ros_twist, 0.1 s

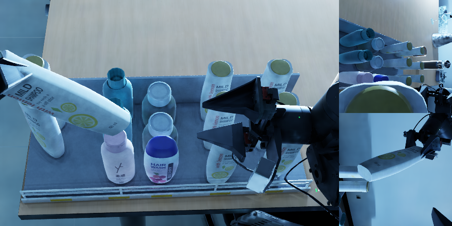R 329 -85 323, 4 100 1, 0 -1 100, 85. L 352 186 390, 59 -58 -55, 2 -68 73, 49. Camera 5 1 872, 52 -4 -85, -1 -100 4

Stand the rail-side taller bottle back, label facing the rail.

right_twist: {linear: {x: -0.002, y: 0.000, z: -0.004}, angular: {x: -0.02, y: 0.07, z: -0.01}}
right_gripper: {position: 0.085}
left_twist: {linear: {x: 0.017, y: 0.045, z: -0.005}, angular: {x: 0.72, y: 0.02, z: 0.03}}
left_gripper: {position: 0.008}
